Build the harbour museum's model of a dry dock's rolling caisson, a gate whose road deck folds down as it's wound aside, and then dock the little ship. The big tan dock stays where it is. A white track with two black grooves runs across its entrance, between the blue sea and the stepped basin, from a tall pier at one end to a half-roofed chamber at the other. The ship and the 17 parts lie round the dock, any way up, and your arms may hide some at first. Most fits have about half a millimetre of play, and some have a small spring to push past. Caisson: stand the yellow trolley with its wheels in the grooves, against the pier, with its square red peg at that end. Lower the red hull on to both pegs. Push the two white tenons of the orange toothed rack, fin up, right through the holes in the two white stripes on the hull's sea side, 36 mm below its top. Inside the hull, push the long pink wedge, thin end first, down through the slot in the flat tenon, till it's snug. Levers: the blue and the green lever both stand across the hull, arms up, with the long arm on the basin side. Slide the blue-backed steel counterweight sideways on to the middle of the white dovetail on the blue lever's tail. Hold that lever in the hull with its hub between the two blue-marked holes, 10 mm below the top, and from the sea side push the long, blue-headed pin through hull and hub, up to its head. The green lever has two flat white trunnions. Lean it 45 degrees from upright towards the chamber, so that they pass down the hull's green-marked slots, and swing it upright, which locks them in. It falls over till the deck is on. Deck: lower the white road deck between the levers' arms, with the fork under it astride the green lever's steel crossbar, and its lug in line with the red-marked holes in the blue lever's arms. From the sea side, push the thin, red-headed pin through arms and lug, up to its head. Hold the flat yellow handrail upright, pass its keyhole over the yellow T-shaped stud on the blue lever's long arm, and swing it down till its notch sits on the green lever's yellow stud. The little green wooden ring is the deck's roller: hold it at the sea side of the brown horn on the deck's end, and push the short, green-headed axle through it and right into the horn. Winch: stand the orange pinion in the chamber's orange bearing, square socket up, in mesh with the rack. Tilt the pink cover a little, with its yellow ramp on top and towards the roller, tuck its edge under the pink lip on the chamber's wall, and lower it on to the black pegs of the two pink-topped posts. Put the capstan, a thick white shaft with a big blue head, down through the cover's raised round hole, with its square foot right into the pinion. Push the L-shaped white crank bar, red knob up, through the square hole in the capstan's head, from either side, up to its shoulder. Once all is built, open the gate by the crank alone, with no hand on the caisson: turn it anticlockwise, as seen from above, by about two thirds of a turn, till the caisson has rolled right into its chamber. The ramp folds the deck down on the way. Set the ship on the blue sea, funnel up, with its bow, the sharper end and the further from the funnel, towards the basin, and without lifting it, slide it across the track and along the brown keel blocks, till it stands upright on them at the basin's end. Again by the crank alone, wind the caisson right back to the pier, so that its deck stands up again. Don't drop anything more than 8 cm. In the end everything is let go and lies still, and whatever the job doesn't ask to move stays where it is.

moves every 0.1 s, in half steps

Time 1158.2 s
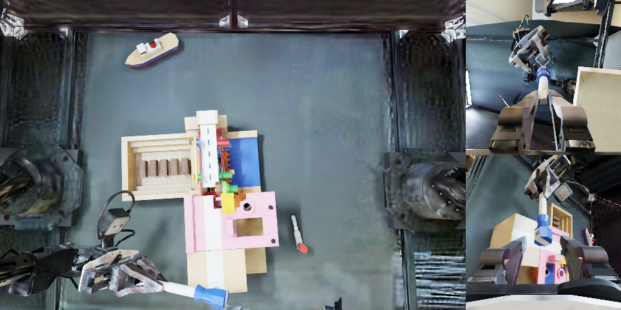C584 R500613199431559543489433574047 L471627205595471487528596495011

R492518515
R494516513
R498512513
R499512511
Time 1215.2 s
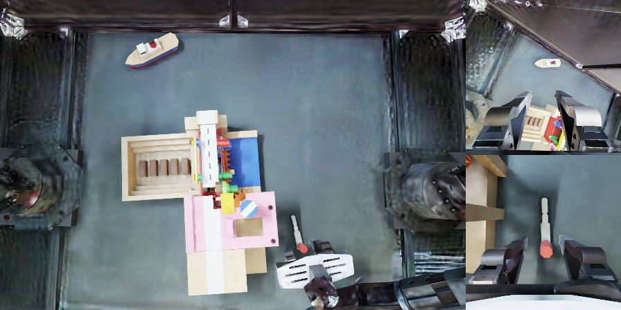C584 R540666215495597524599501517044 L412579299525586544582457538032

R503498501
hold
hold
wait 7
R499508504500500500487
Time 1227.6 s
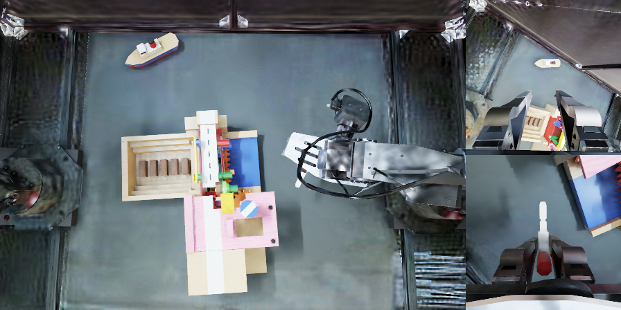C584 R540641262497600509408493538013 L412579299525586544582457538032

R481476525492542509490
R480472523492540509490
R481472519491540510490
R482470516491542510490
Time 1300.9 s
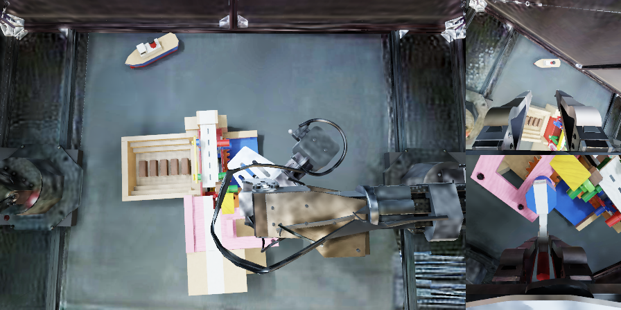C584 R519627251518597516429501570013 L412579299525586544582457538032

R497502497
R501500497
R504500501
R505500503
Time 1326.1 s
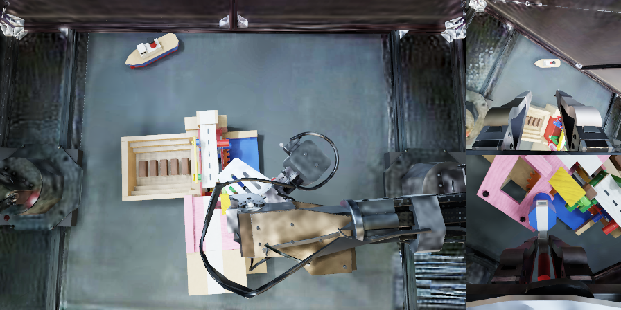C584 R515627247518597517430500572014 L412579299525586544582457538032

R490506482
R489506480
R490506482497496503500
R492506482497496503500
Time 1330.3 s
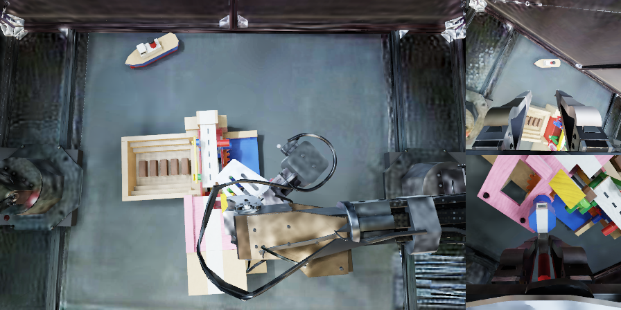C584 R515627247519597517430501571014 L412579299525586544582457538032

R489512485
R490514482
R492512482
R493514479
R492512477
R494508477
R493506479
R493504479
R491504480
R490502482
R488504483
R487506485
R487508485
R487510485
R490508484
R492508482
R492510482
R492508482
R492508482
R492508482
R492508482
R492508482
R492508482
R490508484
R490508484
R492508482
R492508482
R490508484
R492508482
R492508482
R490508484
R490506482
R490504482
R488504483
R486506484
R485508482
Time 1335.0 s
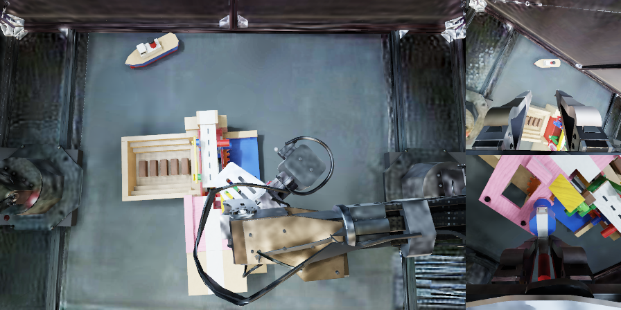C584 R514627246519597517430501572014 L412579299525586544582457538032

R486508477
R487510481
R490508482
R490508484
R490508484
R492508484
R492508484
R492508484
R492508484
R492508484
R492508484
R492508484
R493508485
R493508485
R493508485
R493508485
R493508485
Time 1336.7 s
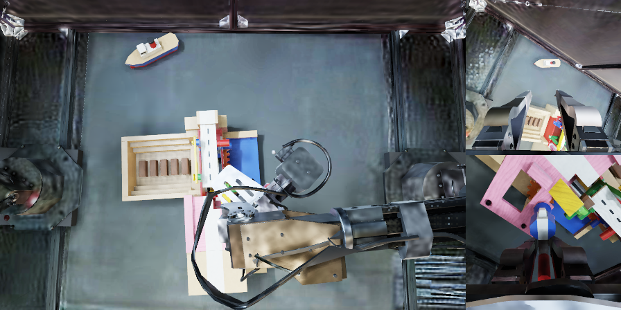C584 R513627245518597517430500571014 L412579299525586544582457538032

R493508485
R493508485
R493506485
R493502485
R492502488
R492504488
R492506488
R490508489
R491510486
R490510484
R492512484
R494510483
R492510484
R490506484
R492508484
R492508484
R492508484
R492506484
R492508484
R492508484
R492508484
R492508484
R492506484
R492508484
R492508484
R492508484
R492508484
R492506484
R492508484
R490504484
R490502482
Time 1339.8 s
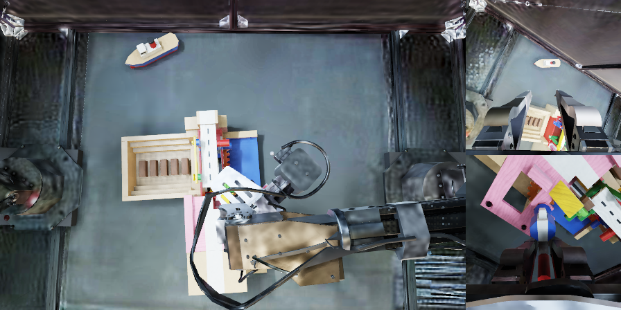C584 R512627244519597517430501571014 L412579299525586544582457538032

R489502485
R487504485
R487506485497498505490
R484508484497498505490
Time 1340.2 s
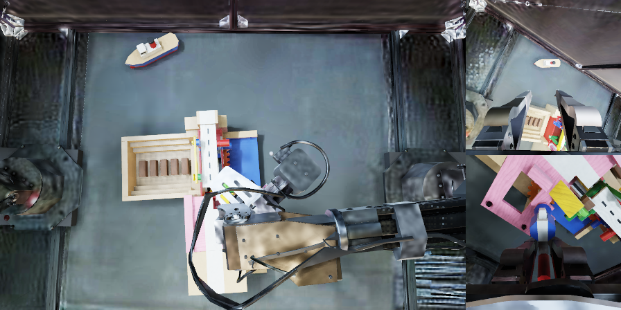C584 R512627244519597517430501571014 L412579299525586544582457538032

R485510482497498505490
R487510481497498505490
R487508481497498505490
R489506480497496505490
R489506479496496506490
R489508479497496505490
R489508480497496505490
R487506481496498506490
R487506479496496506490
R489508480497496505490
R489508480497496505490
R487506479496496506490
R487506479496496506490
R487508481497498505490
R489508480497496505490
R489506479496496506490
R487506479496496506490
R489508480497496505490
R489508480497496505490
R490508484497496505490
R494506489496496506490
R496506493496496506490
R499504496497496505490
R503504501
R504506505
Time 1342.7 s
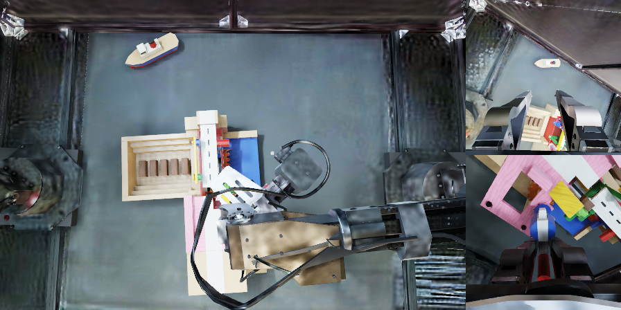C584 R512627244518597517429500571014 L412579299525586544582457538032

R503504503
R503504503
R503504503
R503502503
R503504503
R503504503
R503504503
R503504503
R503504503
R501504502
R503504503
R503504503
R501504502
R503504503
R503504503
R501502502498500501518
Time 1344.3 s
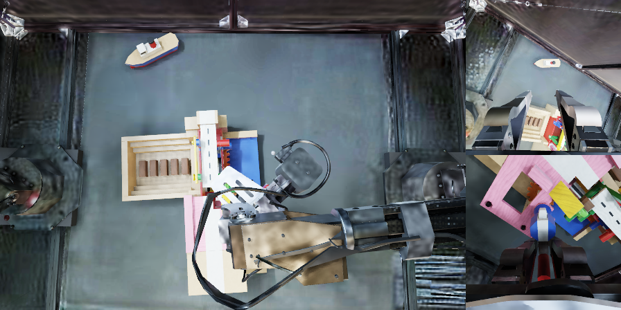C584 R512627244517597517429500571014 L412579299525586544582457538032

R502502499500500500518
R502500499500500500513
R506500504
R505500509
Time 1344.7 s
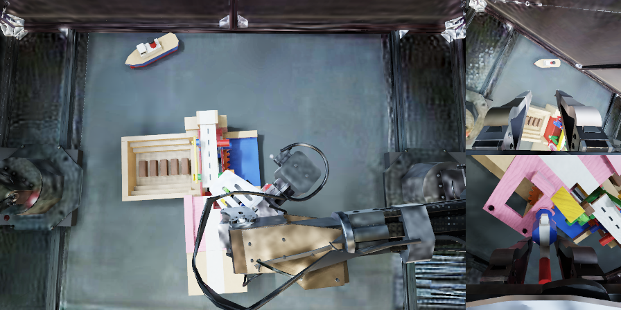C584 R512628243516597516428500570030 L412579299525586544582457538032

R505500509
R506500511
R506500511
R505500509
R506500511
R506500511
R506500511
R506500511
R506500511
R505500509
R506500506
R504500507
R504500507
R504500507
R504500507
R504500507
R504500507
R503500503
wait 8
R500486500500500500510
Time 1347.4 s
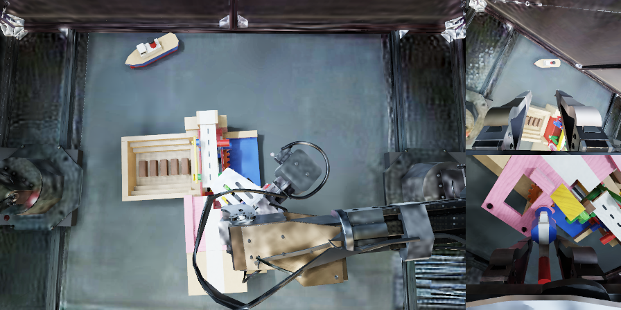C584 R512628243517597516429500570032 L412579299525586544582457538032

R500476500500500500510
R498464501501500502506
R496460499
R496464499497502505500
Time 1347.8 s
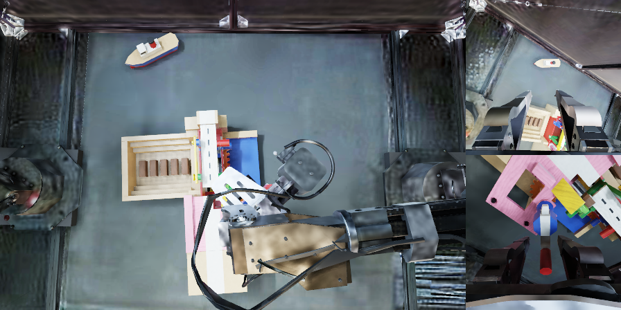C584 R513625244518597517429501571040 L412579299525586544582457538032

R496470501496504508500
R499476503495506510500
R499478504495510510500
R501482504495510510500
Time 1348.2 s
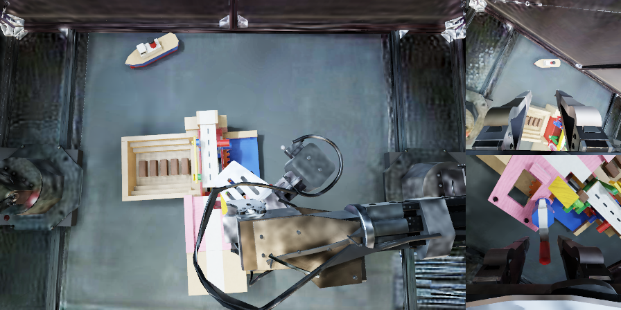C584 R513620244515598514432500573040 L412579299525586544582457538032

R504488505494510508500
R504490505494510508500
R504490505494510508500
R505490503492510507500
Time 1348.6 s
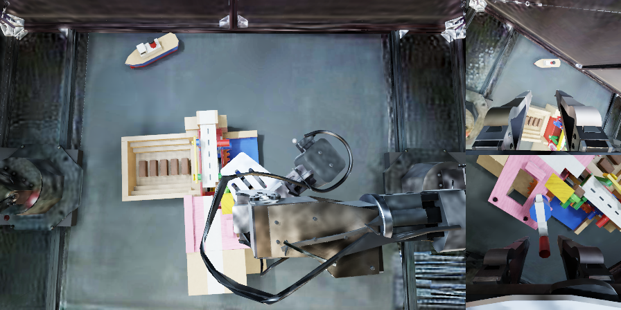C584 R514618246511599510437499577040 L412579299525586544582457538032

R503490503492510509500
R504492505494510508500
R503492503494510508500
R506492504494510506500
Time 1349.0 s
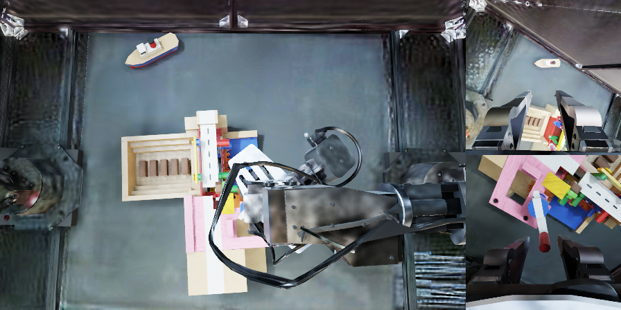C584 R515617247507600506441499581040 L412579299525586544582457538032

R506492504494510506500
R504492505494512506500
R503492503494510508500
R503492503494510508500
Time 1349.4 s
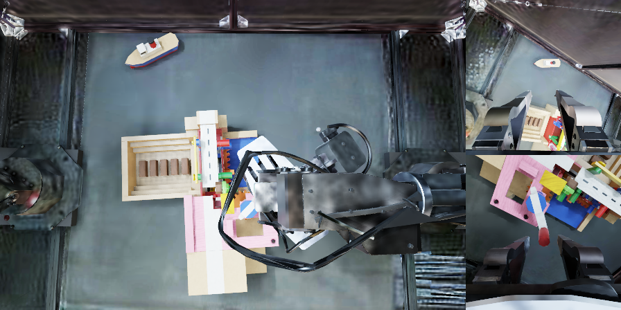C584 R516615248504600503447500585040 L412579299525586544582457538032

R503492503494510506500
R503496501495508504500
R501498502495506504500
hold
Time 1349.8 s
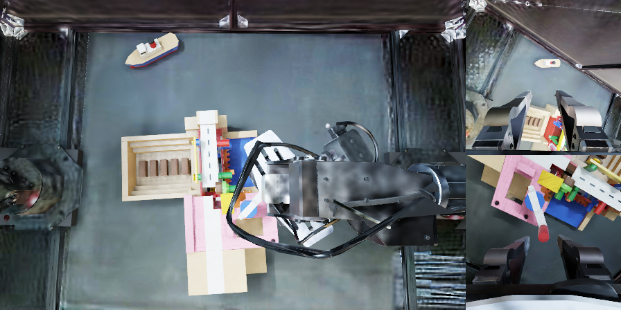C584 R517614248501600500450500587040 L412579299525586544582457538032

hold
R497502497
R499502496
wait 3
R497508499
R497516499
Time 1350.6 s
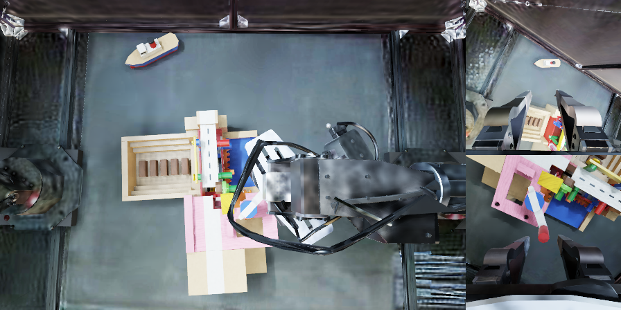C584 R517615248500600500451501587040 L412579299525586544582457538033

R497522499
R497524499
R499522498
R499522498
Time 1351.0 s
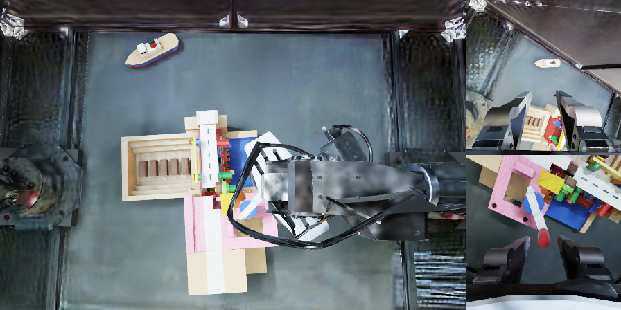C584 R517618248501600500451501587040 L412579299525586544582457538033

R499516498
R497516499
R497516499
R497514499
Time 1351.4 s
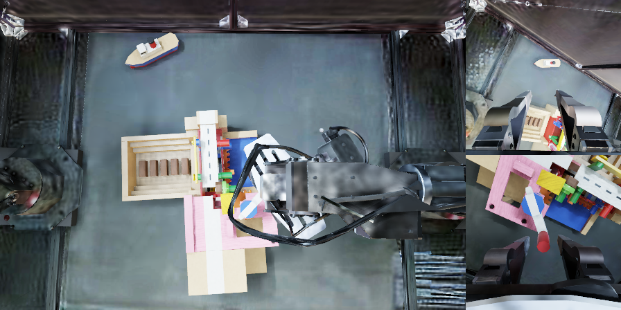C584 R517621248500600499451501587040 L412579299525586544582457538033

R499512498
R499506498
R499504498
hold
hold
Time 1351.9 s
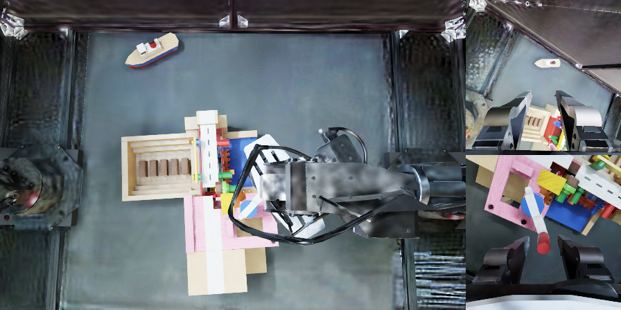C584 R517622248500600499451501587040 L412579299525586544582457538033

R499502498500500500460
R499502498500500500460
R499502498500500500475
R499502498500498500484
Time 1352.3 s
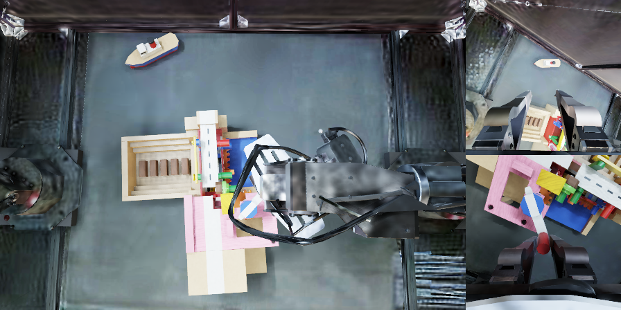C584 R517622248500600499451501587017 L412579299525586544582457538033

R499502498500498500484
R500500500500500500484
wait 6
R491504505
R484506508
R477506512
R471504514
R470504512
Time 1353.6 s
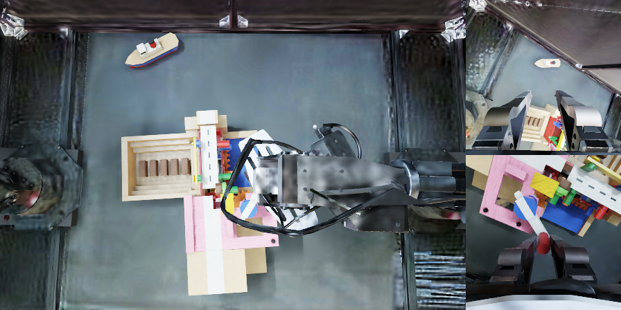C584 R515622250500600500452500588017 L412579299525586544582457538033

R470504510
R468504506
R467506503
R466506501
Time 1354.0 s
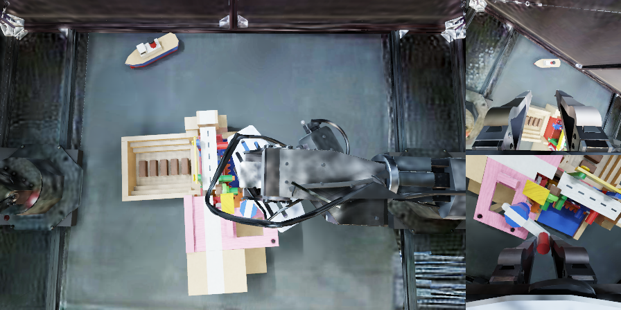C584 R511622252500600500452500588017 L412579299525586544582457538033

R466504499
R467506496
R468504494
R467504490
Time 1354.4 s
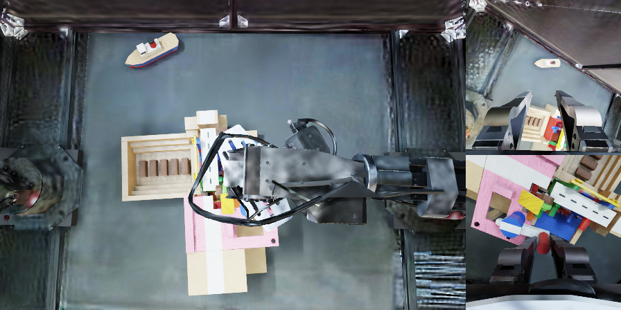C584 R506622252500600499452501588017 L412579299525586544582457538033

R469504489
R470504485
R471504482
R472504480
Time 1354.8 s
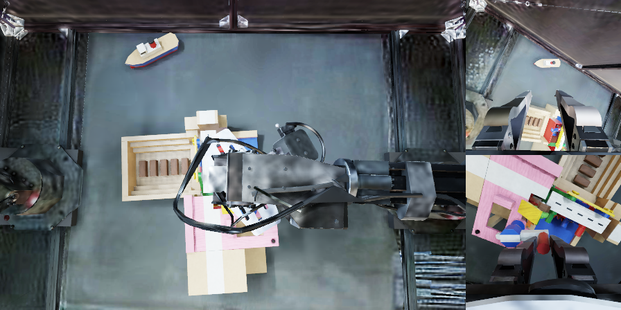C584 R502622250500600499452501588017 L412579299525586544582457538033

R474504479
R475506477
R478506472
R484504478
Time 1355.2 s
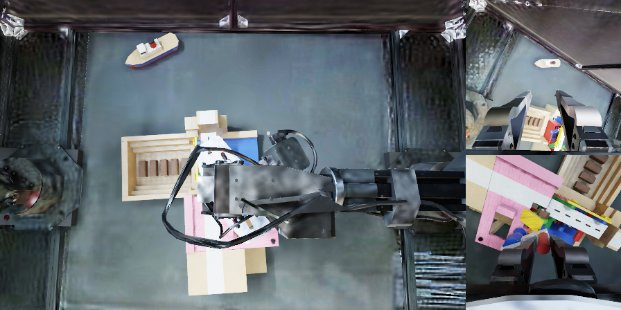C584 R499622248500600499452501588017 L412579299525586544582457538033

R486506477
R486506477
R485506475
R487506473
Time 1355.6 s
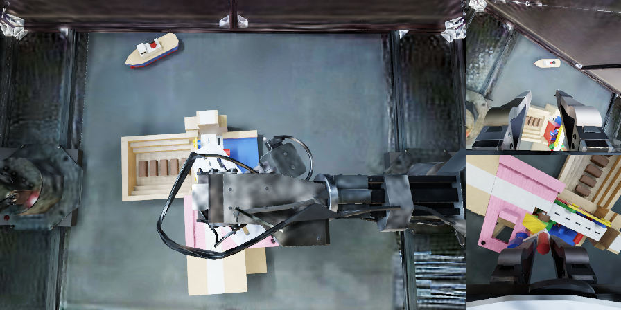C584 R498622246500600500453500588017 L412579299525586544582457538033

R489506472
R490506472
R492506477
R494506481
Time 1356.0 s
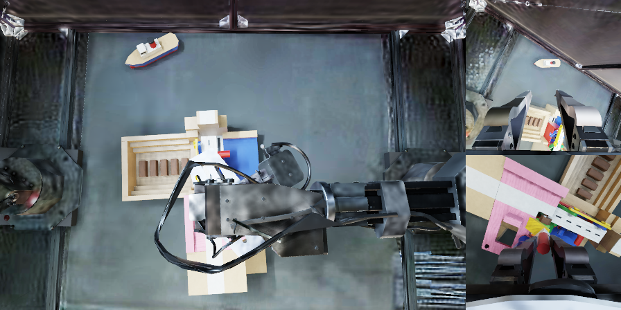C584 R497622244500600500453500588017 L412579299525586544582457538033

R496506487
R494506487
R494504487
R494506487
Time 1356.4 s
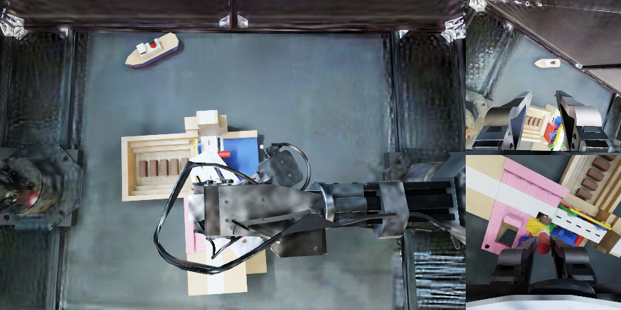C584 R497622243500600500452500588017 L412579299525586544582457538033

R496506489
R496506489
R496504489
R496506489
R496504489
R496506489
R496506489
R496506489
R497504491
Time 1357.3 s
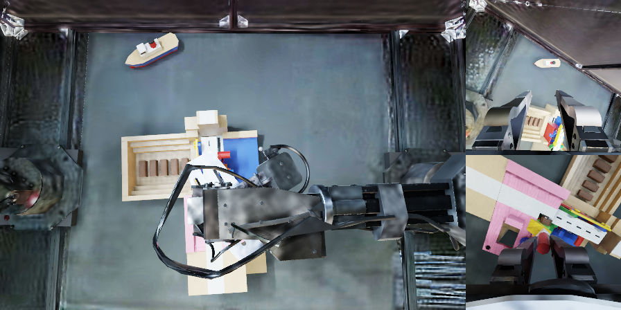C584 R496622243500600500452500588017 L412579299525586544582457538033

R498504494
R499504496
hold
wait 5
R499502492
